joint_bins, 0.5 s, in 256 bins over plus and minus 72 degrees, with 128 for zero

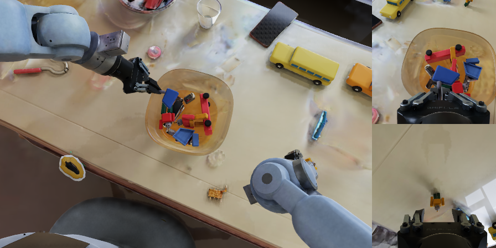R joints -116 -20 52 123 -35 -31 -63, 379 -453 100, 34 -47 -82, 81 59 0, 56. L joints 136 58 -81 -95 -78 20 22, 480 -27 123, 8 -56 -83, -99 -15 1, 8. Camera 205 -155 869, 26 4 -96, 24 -97 2

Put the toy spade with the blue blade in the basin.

128 128 128 128 128 128 128 141 132 158 128 153 152 100 167 0
